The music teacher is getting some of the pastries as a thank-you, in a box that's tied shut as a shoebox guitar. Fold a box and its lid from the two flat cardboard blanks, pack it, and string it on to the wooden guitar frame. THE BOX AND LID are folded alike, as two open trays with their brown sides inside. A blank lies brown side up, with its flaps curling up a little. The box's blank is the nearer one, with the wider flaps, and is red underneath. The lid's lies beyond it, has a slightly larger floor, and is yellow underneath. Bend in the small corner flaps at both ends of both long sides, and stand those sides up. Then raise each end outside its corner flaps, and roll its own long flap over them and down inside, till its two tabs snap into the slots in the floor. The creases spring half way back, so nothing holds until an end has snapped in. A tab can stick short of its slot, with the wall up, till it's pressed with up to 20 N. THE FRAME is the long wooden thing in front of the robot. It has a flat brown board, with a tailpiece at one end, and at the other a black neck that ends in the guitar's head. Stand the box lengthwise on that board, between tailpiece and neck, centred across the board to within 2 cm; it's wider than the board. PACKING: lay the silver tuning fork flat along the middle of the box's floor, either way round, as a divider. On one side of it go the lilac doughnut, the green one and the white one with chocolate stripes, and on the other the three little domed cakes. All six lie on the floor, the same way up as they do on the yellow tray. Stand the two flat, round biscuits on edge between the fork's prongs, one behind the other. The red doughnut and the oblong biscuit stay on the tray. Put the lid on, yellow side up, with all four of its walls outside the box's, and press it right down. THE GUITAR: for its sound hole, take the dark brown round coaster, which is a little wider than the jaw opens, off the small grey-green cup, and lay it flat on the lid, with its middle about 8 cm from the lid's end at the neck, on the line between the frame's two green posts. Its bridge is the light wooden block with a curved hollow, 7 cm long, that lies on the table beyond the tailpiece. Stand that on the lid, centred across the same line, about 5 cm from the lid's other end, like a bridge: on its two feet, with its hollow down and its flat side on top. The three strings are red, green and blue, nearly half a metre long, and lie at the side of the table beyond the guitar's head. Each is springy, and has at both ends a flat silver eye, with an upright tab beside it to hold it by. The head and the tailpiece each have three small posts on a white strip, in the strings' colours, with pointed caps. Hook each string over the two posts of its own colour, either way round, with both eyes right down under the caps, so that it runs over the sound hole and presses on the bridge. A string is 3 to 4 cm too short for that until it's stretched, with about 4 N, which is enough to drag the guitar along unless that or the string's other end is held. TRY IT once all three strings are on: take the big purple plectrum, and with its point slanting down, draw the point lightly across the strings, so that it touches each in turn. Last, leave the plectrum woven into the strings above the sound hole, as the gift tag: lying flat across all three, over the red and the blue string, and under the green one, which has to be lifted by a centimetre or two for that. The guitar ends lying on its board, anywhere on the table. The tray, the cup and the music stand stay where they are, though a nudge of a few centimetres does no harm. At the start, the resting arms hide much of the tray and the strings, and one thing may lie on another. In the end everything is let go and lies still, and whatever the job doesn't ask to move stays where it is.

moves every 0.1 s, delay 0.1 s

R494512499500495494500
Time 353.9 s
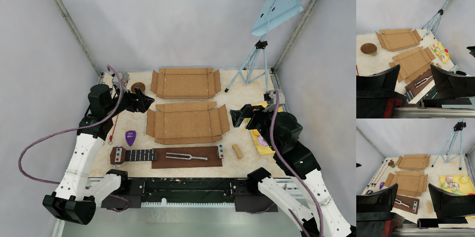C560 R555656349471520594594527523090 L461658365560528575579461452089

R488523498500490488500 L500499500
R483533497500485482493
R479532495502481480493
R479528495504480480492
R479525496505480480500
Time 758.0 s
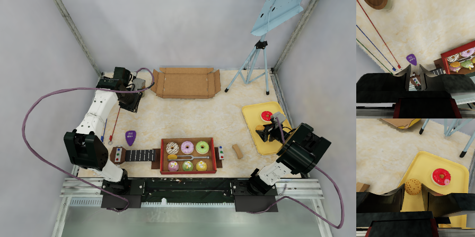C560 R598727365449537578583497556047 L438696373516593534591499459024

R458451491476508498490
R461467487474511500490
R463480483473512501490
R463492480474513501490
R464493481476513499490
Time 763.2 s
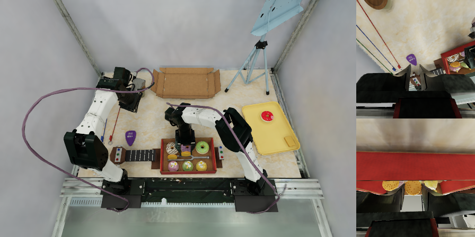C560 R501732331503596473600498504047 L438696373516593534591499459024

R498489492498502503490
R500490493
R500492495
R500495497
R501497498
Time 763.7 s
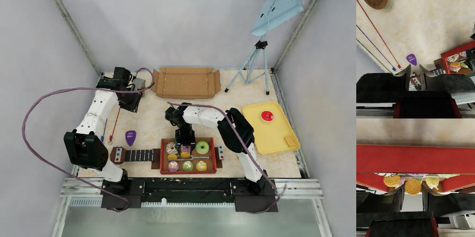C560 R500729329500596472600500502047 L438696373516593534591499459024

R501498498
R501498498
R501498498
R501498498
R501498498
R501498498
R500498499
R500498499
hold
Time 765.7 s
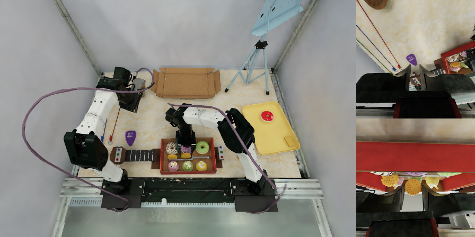C560 R501729328501596471600500502047 L438696373516593534591499459024

R498501501
R498501502
R498501502
R498501502
R498501502
R498501502
R498501502
R498501501
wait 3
R500503501
R500506501
R500509501
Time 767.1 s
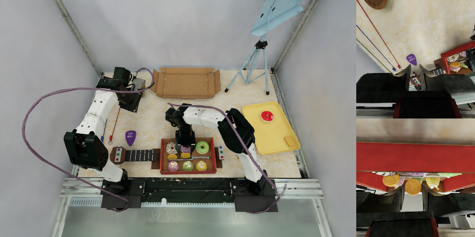C560 R500730328500596472600501502047 L438696373516593534591499459024

R501511501
R501512501
R501514501
R501512500
R501511500
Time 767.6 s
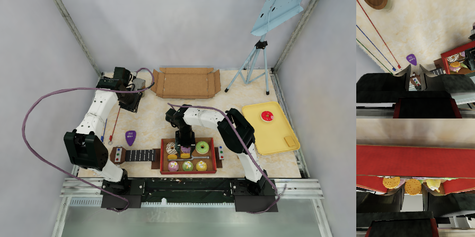C560 R500731328499596472600502502047 L438696373516593534591499459024

R502509500
R502509500
R503509499498500498490
R503508499498500498490
R503508499498500498490
R503508499498500497490
R503508499498500497490
R503508499498500497490
R503508499498500497490
R503508499498500497490
R503508499498500498490
R503507500
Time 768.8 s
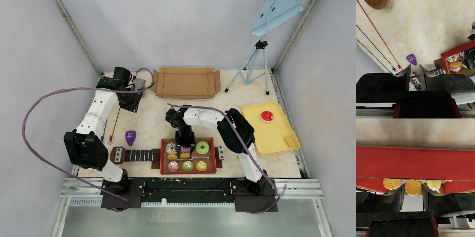C560 R500732328499596472600502502047 L438696373516593534591499459024

R502505500
R502503500
R502503500
R502503500
R502503500
R502503500
R502503500
R502503500
R502502501
hold
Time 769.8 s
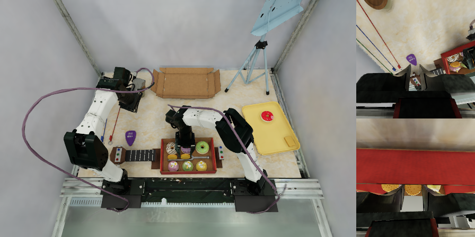C560 R500734328500596471600501502047 L438696373516593534591499459024

hold
hold
hold
R500500501500500500514
hold
R500500500500499500508
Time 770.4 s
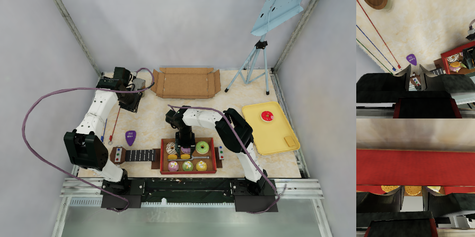C560 R500734328500596471600501502053 L438696373516593534591499459024

hold
hold
hold
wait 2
R500489501
R500480501
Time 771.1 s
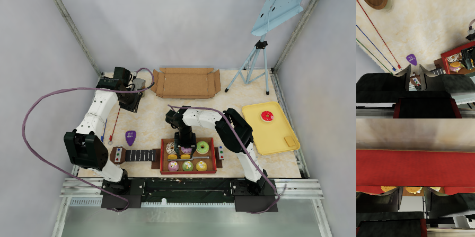C560 R500734328500596471600500502057 L438696373516593534591499459024

R500467502
R498456504
R499448510
R503443513
R506440515
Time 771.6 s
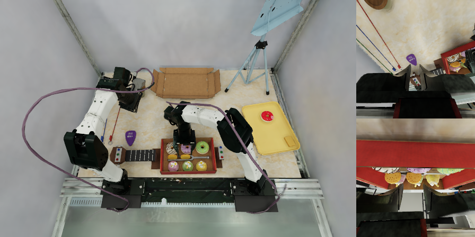C560 R499725329501595470600500503057 L438696373516593534591499459024

R508452511
R513463514505493500500
R516472517509485500500
R519476528513479501500
R520480537516476502500
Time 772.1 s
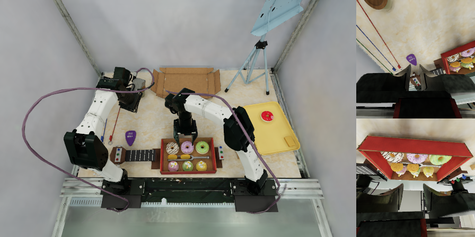C560 R501712336500596473600502508057 L438696373516593534591499459024

R523485542517474501500
R525488545517474500500
R524489547518473500500
R521490547518473501500
R518494548519473501500
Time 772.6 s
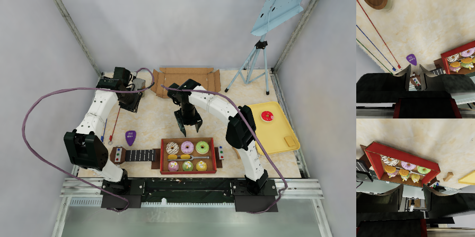C560 R508708349501599489593503536057 L438696373516593534591499459024

R514495551520473503500
R510497553521472504500
R508499554522472504500
R506502554522472504500
R505502554523473505500
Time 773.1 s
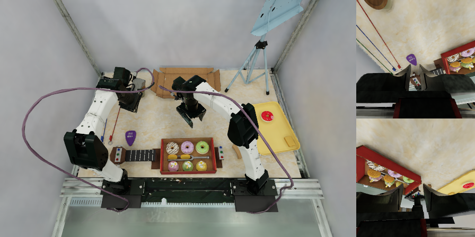C560 R513711364500600504578497562057 L438696373516593534591499459024

R502499556524473506500
R501497557525473507500
R499493559526473507500
R498492559526473508500
R497491560526473508495
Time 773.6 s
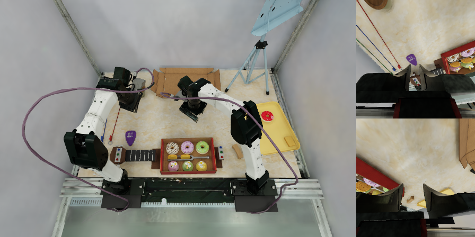C560 R517719378493598517555489583057 L438696373516593534591499459024

R496490560526473508495
R494488557525474509500 L512508497499498500492
R492486554524476509500 L525515494499495500492
R490483546522479509500 L529519493499494500494
R489483545521480509500 L533522492499491500492
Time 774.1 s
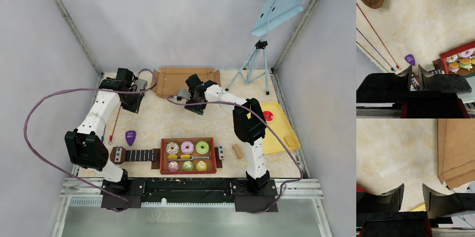C560 R520725394483594530531477592053 L442698372516593532591499459017

R489484542520480508500 L529518495501489500493
R490484540519482508500 L527517497501488500495
R491485532516487507500 L518512500502490500500
R491487528514488506500 L515510501502491500491
R490488525512489505500 L512511501501491501492
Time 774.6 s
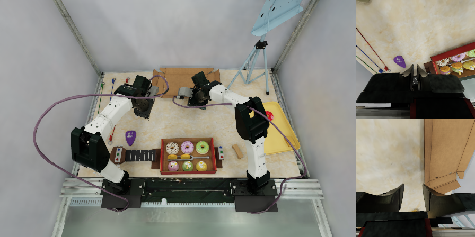C560 R520726404471588537515466593053 L454704368514594532594498465006

R491490524511490505500 L512513500500492501500
R492493521510492505500 L512513499500493501500
R492494520509493504500 L509514499499494501500
R494495519509494504500 L507513500499495502500
R494495517508495504500 L507512500499495502500
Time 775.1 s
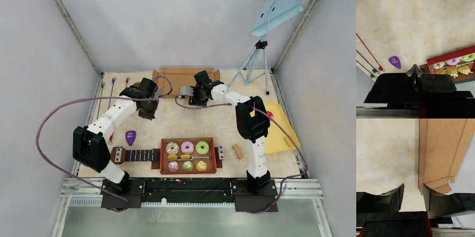C560 R520725409466585540506460591053 L459706367513594533596497471000

R493495517508495504500 L507512500499496502500
R493495516508495504500 L507512500499496502500
R493495514507496504500 L504511500500496502500
R494494512506497504500 L501510500500497502500
R494494510505498504500 L499508501500497502500
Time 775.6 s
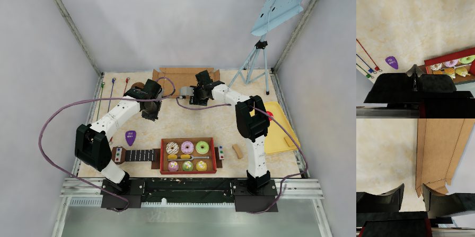C560 R520726411463584541502457590053 L462708367511594533596498473000

R494494509505499504500 L498507501
R494494509505499503500 L498506502
R494494509505500503500 L498506501
R494494509505500503500 L498506501
R494494508505500503500 L498506501
R494494509505500503500 L498506501
R495494508504500503500 L498506501
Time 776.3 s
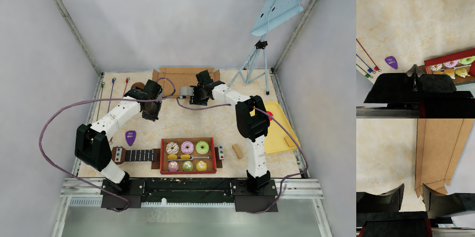C560 R520726412462583541502456590053 L462708367511594533597498474000

R495493509504500503500 L499506501
R495493508504500503500 L499505500
R494493508504500503500 L500503500
R494493508505500503500
R494492508505500503500
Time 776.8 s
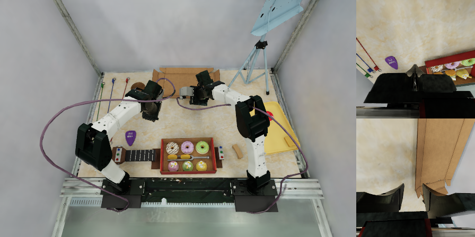C560 R520727412462583541502457590053 L462710367509594533597499476000

R495492509505500503500
R495492509504500503500
R495492509505500503500
R494492508505500503500
R494492508505500503500
R494500513505500503500
R494506517505500503500
R494508518505500503500
R494507519505500503500
R494501521506500504500
R493495523507500505500
R491490522508500505500
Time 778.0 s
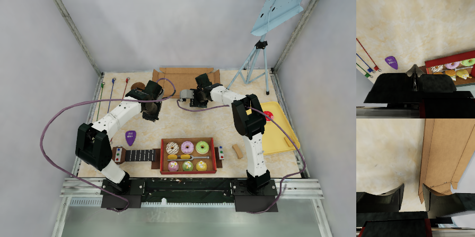C560 R520735412464585538501460591053 L462710367509594533597499476000

R490487522509500505500
R490487522509499505500
R490490522508499505500
R491492522508499505500
R492494521507500505500
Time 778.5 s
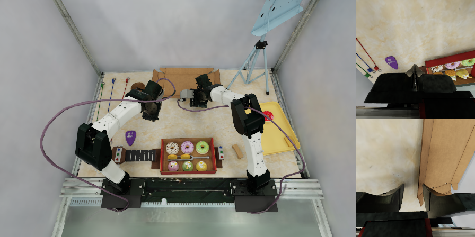C560 R520736414463584539501458591053 L462710367509594533597499476000

R493494518506500504500
R493494516505500503500
R493494514505500503500
R494494513505500503500
R494494512505500503500
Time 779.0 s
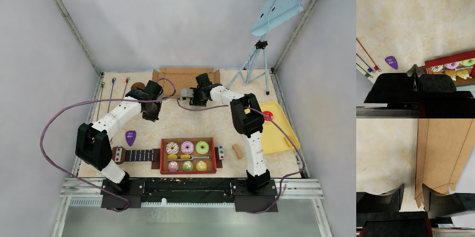C560 R519736416462583541502457590053 L462710367509594533597499476000

R494494512505500503500
R494494512505500503500
R494494511505500503500
R494494511505500503500
R495495510504500503500
R496495509503500502500
R496495508503500502500
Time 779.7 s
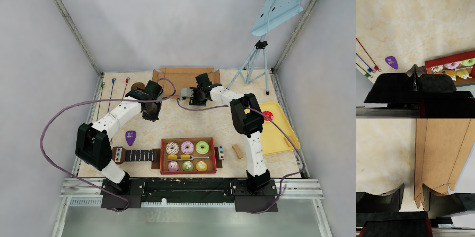C560 R519736417462582542502455590052 L462710367509594533597499476000

R496495508503500502500
R496495508503500502500
R496495508503500502500
R496495508503500502500
R496495507503500502500
R497495506502500502500
R498495504
R498496503
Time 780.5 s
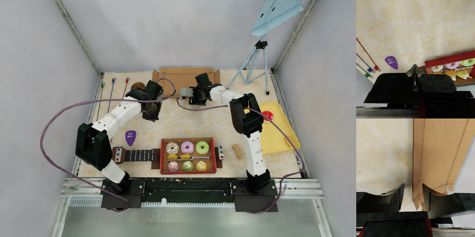C560 R518736418461581543502454589052 L462710367509594533597499476000

R499496502
R499496502
R499496502
R499496502
R499496502
R499496502
R499496502
R499496502
R499496502
R499496502
R499494502
R499491503
R499492502
R499494501
R500500498
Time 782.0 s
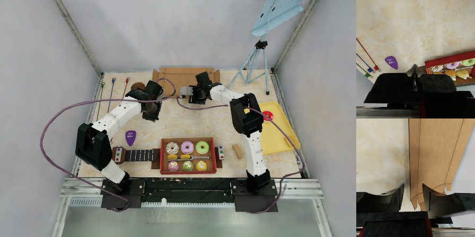C560 R518734420460580544503453588052 L462710367509594533597499476000

R501503497
R501503497
R501503497
R501503497
R501503497
R501503497
R501503497
R501503497
R501503497
R501503497
R501503497
R501502497
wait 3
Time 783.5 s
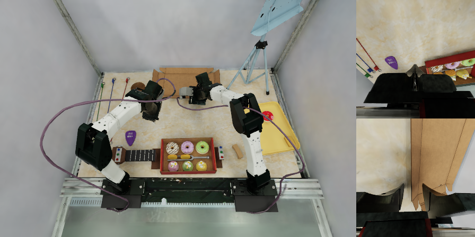C560 R518735419460581543502454589052 L462710367509594533597499476000

hold
R500498500
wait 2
R499498501
R499498501
R499498501
R500500501501500500486
R500501502501500500486
R500503502501500500478
R500505502500500500487
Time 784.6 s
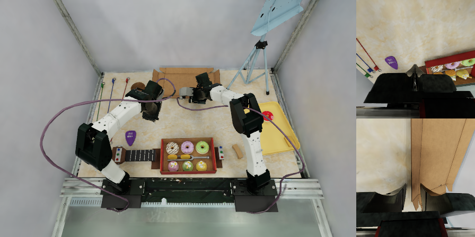C560 R518735419460581544503453588038 L462710367509594533597499476000

R500505504500500500479
R501505505500500500486
R500503506500500500485
R500499508500500500493
R500494510500500500488
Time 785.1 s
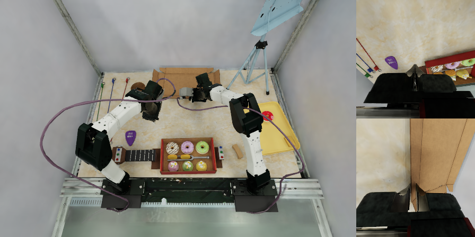C560 R518736420460580544503453588012 L462710367509594533597499476000

R500492510500500500488
R501496506499500499491
R502506499496500498500
R501508497496500498500
R501507498496500498500
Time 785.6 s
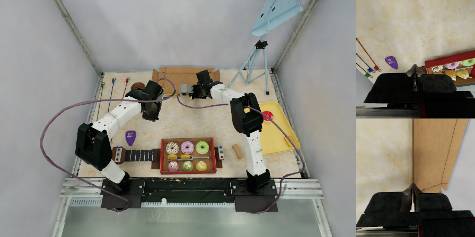C560 R518732423459578547504450587003 L462710367509594533597499476000

R502507497496500498500
R502507497497500498498
R502507497497500498498
R501507497497500498498
R502507497497500498498
R502507497497500498498
R502507497497500498498
R502507497497500498498
R502507497497500498498
R503507497497500498498
R502507497497500498498
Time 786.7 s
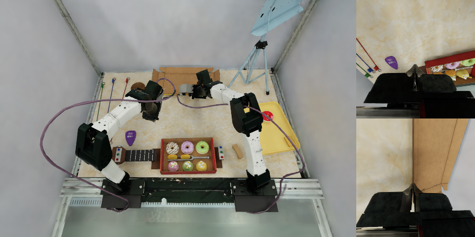C560 R518732423459578546503451587003 L462710367509594533597499476000

R502507497497500498498
R502507497497500499498
R503507497497500499498
R503507496497500499498
R502507496497500499498
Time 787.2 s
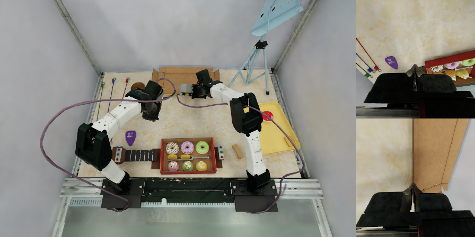C560 R518732424459579546503451587003 L462710367509594533597499476000

R502506481493500499498
R502505465489499499498
R503504451484498499498
R506504450484499499498
R504503442481499500498
R503502437480499500498
R501501430478499500498
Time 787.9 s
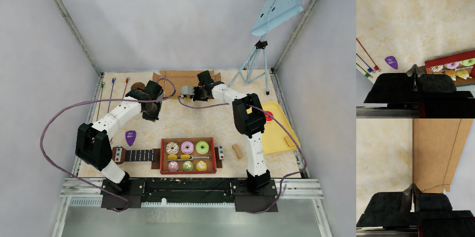C560 R519732416458582539503458591003 L462710367509594533597499476000

R499501437480498500498
R498501436480498500498
R499500435480498500498
R499498430479498501498
R499498437481499501498
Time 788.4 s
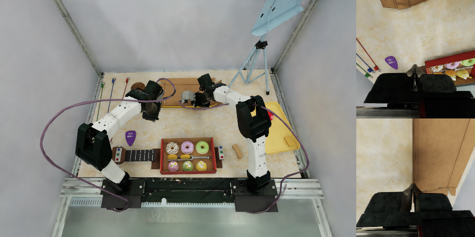C560 R520732400458587525501473596003 L462710367509594533597499476000

R499497437481499501498
R499497436481499501498
R499495431480499501498
R499495439482499501498
R498496444486499501498
